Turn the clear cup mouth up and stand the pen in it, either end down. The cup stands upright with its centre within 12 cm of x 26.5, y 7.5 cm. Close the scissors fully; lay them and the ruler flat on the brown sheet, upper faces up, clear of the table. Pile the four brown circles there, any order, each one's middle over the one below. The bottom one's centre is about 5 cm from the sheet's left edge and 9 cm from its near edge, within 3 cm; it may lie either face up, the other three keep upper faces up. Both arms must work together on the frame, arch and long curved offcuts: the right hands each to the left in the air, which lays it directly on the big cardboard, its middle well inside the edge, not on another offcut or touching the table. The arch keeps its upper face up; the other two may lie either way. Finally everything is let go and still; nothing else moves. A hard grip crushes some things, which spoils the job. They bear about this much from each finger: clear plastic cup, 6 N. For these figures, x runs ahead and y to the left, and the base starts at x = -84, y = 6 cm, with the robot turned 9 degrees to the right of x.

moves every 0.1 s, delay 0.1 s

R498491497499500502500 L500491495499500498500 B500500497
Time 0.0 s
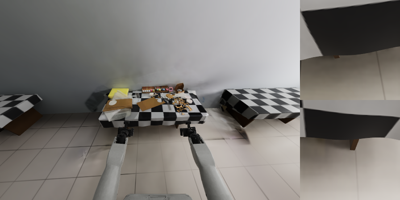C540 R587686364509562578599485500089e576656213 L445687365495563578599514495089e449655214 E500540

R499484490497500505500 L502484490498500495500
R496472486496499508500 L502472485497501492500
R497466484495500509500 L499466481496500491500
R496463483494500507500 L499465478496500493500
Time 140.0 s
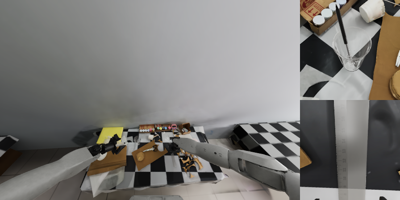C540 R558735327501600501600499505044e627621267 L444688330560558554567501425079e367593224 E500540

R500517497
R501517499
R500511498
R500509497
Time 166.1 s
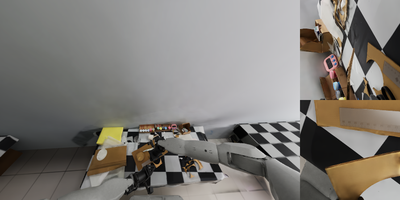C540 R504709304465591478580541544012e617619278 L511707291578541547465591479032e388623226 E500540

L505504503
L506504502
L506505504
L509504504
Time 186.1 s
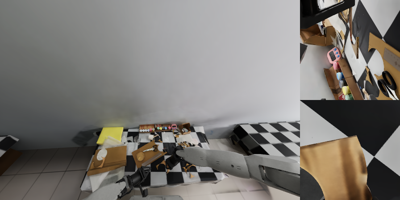C540 R537717294466592479579540547032e639614262 L502700287577541548464591479031e385622206 E500540

R487495501499499503500
R490496501
R493496500
R495496500
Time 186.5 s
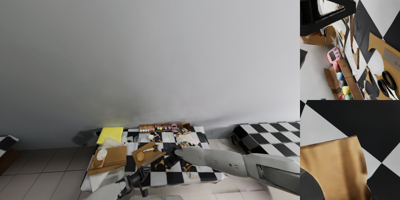C540 R535717295465592479578540548032e638614263 L502700287577541548464591479031e385622206 E500540

R496497500
R496497501
R497497500
R497498500
hold
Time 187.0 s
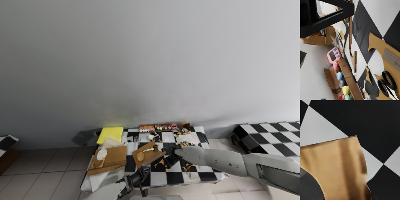C540 R534716295465591479578541547031e638614263 L502700287577541548464591479031e385622206 E500540

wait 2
L505505502
L510510505
L516515507
L522513509
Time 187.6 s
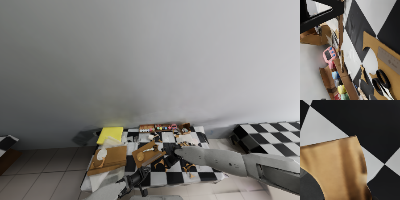C540 R534716295464591479578541547031e638614263 L503705288576543548462590478031e387624206 E500540

L517507507
L513505507
L511506506
L510507506
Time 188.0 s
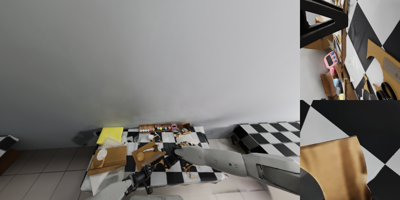C540 R534716295464591479578541547031e638614263 L510707291577542548464591478031e393629208 E500540

L507504504
L506503503
L507504503
L508504503
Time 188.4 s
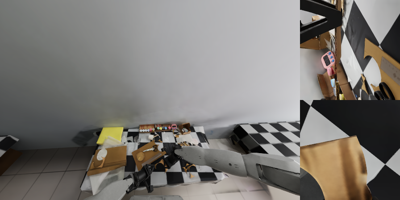C540 R534716295464591479578541547031e638614263 L511708293576542549463591478031e394631209 E500540

L508504503
L508504504
L506504503
L504501501
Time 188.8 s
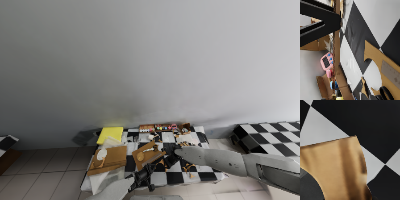C540 R534716295464591479578541547031e638614263 L513710294576542549464591478031e396632209 E500540

L502501500
hold
hold
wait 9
L500501500500500500468
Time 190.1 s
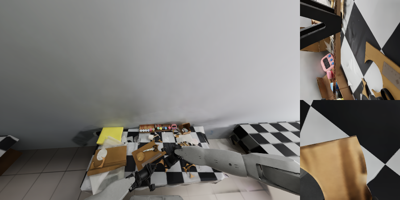C540 R534716295464591479578541547031e638614263 L514710294577542548464591479031e397633210 E500540

L500501499500500500468
L500501499500501500482
hold
hold
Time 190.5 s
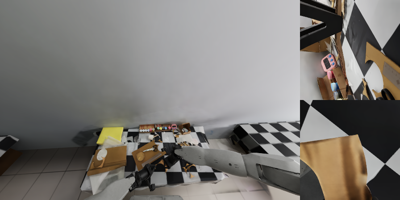C540 R534716295465591479578541548031e638614263 L514709294577542548464591479001e397633210 E500540

hold
hold
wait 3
R500501501500500500522
R500501500500500500522
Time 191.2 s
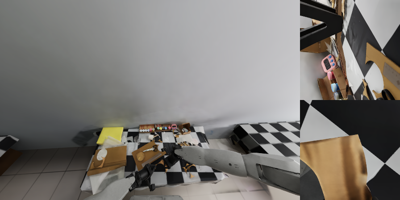C540 R534716295464591479578542547038e638614263 L514710294577542548464591479001e397633210 E500540

R501502501500500500514
R501502501 L499500502
L499500502
L499501502
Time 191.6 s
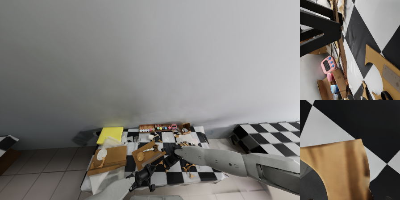C540 R534716295464591478577542547051e639613263 L514710293577542547464591479001e397633210 E500540

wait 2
R504492502
R507483504501500501500
R513473508503501502500
R521470511504502501500
R519480507502502500500
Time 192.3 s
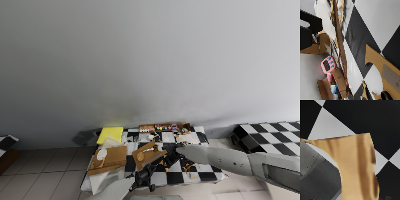C540 R535708296462590480576543548051e642610263 L514710293577542547464591479001e397633210 E500540

R521491504504495500500
R523498502506488500500
R528503500507485499500 L486502504500495500499
R533506503508485499500 L472503507500490500499
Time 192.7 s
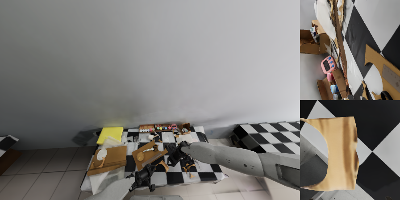C540 R542704298463591483570540559051e648604261 L514710294577542548464591479001e397633209 E500540

R529506504507487499500 L464503509500487500499
R524505504506490499500 L460507504499487500499
R520505505506491500500e508497491 L462507503499488500499
R514503504504494500500e506502490 L475505501499492500499
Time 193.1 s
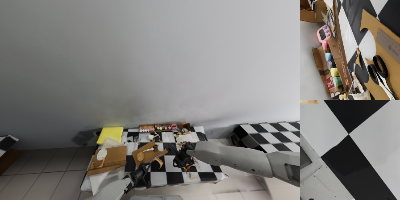C540 R553705299466593485556532577051e652599260 L499710299567541562470591472001e393630205 E500540

R516505501503494499500 L475504503499492500499
R519510493502491498500 L469504506500489500499
R522509497503490498500 L462505507500487501499
R516503505503494499500e505502490 L474506501499492501499
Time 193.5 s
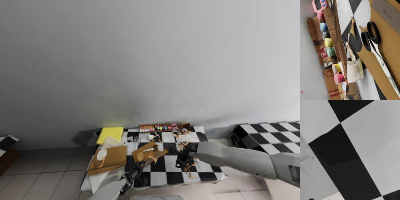C540 R558708297469594484548530583051e653599259 L490710302559541570474591469001e391628202 E500540

R515500510504494499500e504504489 L474506501499492500499
R517506501503492499500 L469504505500489500499
R522513488501490498500 L462504507500487500499
R517509494501493498500 L476505501499492500499
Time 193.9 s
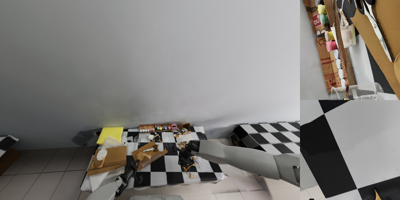C540 R564709298472595485536525590051e655598257 L476711305547541578479591465001e389625199 E500540

R516503503503494498500e504504489 L474506501499492501499
R516501509505491499500e504505488 L468504506500490500499
R520507500504490498500 L462504508500488500499
R519513487499494498500 L474505503500492501499
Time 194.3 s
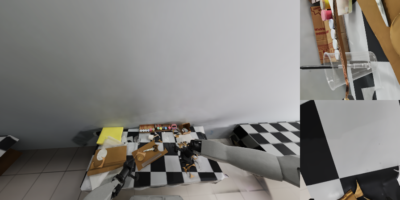C540 R569708303475596490525517596051e656597255 L464712308536541584484591462001e388624196 E500540

R517509493500494498500 L475505501500492501499
R517504503504491499500e504503489 L470504505500489500499
R519504505505489499500e505504487 L463505506499487500499
R516505501503494499500 L475505504500491500499
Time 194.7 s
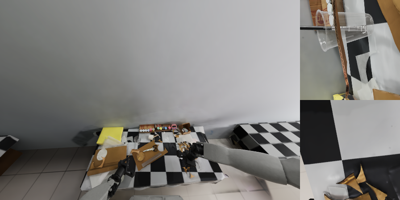C540 R574709305477597492513511599051e657597252 L452713310523542588489591460001e388623194 E500540

R518511488499494496500 L476504503500492500499
R517509491501491496500 L470504505500490500499
R518505501504490496500e503503491 L464506505499487500499
R513502503503494497500e502506489 L475505503500491500499
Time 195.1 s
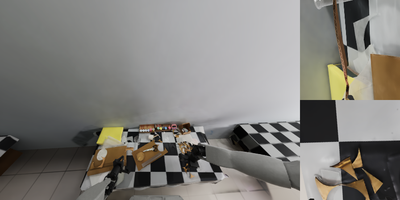C540 R581713300484598489502511599051e659597250 L439714313510542590494591459001e388623193 E500540

R514504501502494497500 L478504503500492500499
R517510490501491496500 L471505505500489500499
R520510493502490496500 L465507505499487499499e508507492
R515504500502494497500e503503491 L476505503500492500499
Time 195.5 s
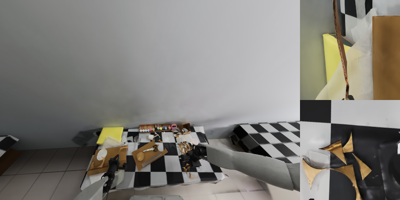C540 R586715299489599492490507599051e659597248 L427714316498541591501591459001e390624191 E500540

R518503504504492496500e503503490 L484515501500494500499
R523507501505487495500 L484527500499494500499
R526514490503485494500 L490535500499495499499
R525512494503487494500 L499531500
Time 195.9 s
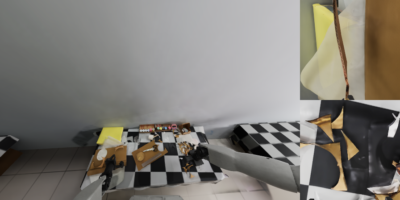C540 R593717300496600497474502596051e660597246 L419723316489542590503591458001e394628191 E500540

R518507502503491496500e502504491 L503522502
R509508504502496498500e499510491 L504510501
R505515500 L502503501
R504522486 L502501500
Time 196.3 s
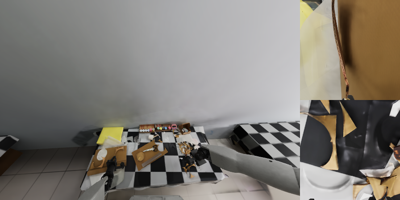C540 R598718305500600503466497594051e660598244 L420728316489542590505591458001e398632192 E500540

R500518489 L502501500
R499512497
R500510500
R501509500
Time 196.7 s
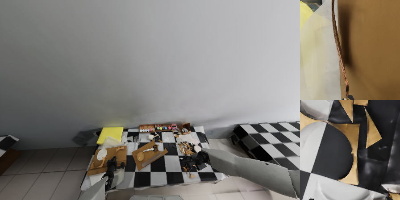C540 R598724301501600500466500594051e659600244 L420728316489542590505591459001e399632192 E500540

R502509499
R501509499e497509496
R500507499e498507496
R500506495
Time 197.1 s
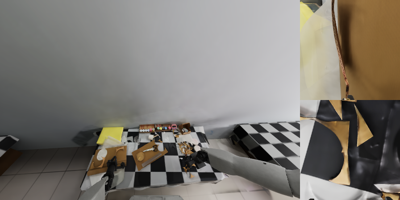C540 R598725304500600502467498594051e658602244 L421728316489542590505591459001e399632192 E500540

R501505493
R501503497
R501502497
R501502498
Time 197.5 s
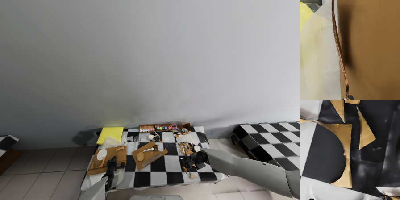C540 R598726302500600501466499594051e658602243 L421728316489542590505591459001e399632192 E500540

R501502498
hold
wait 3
R501509500500500500478 L501501498
R502517501500499500478 L503501497
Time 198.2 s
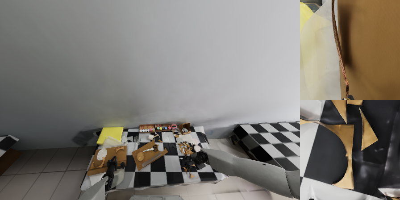C540 R599727302500600501466500594046e658603243 L421728316489542590505591459001e399632192 E500540

R502524501500499500489 L505502494
R498525501 L505502493
R497520499 L503502494
R497516500 L502505494
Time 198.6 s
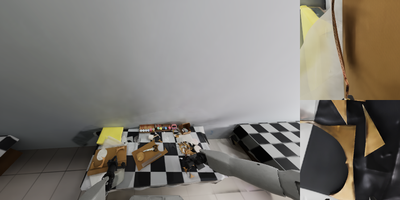C540 R600735302500600500466500594029e655606244 L422727316490541591505591460001e399632191 E500540

R498514501 L501505495
R499513502 L500505497
R498511500 L500504497
R498509500 L499504497
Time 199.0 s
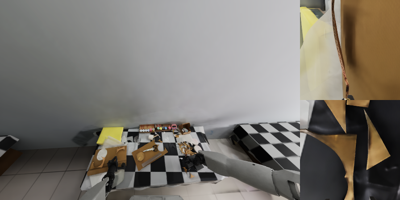C540 R600739302500600500466500594029e653609245 L423728315490541591504591460001e399632191 E500540

R499509500 L500504498
R499509501 L500504497
R498510500 L500503498
R498508500 L500502499
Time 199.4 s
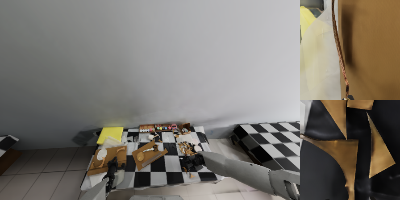C540 R600742302500600500466500594029e652611245 L423728315490541591504591460001e399632191 E500540

R498504500 L499502498
R498502501 L499502499
R499501502 L499502499
R499501502
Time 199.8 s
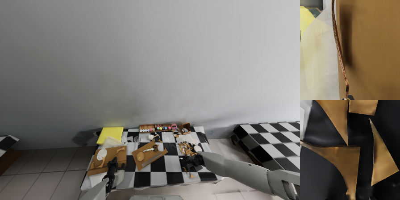C540 R599743302500600500466500594029e651611245 L423728314490541591504591459001e399632191 E500540

R499501501
R499501502
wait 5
R500503500500499500495 L501501500500500500531
R500504500500499500495 L500500500500500500531
R500503500500500500490 L501501495500500500523
R500503501501500500490 L501501489500500500505
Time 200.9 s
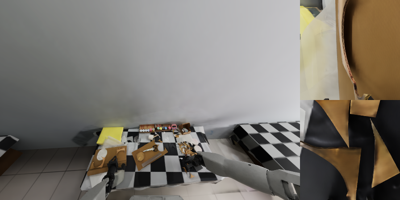C540 R600743301500600499465501594022e651611245 L423729314490541591504591459030e399632190 E500540

R499503502501500500490 L501500482
R499503504502500500492 L503497478
R498503505503500500493 L503490473
R498503506503500501495 L501483470
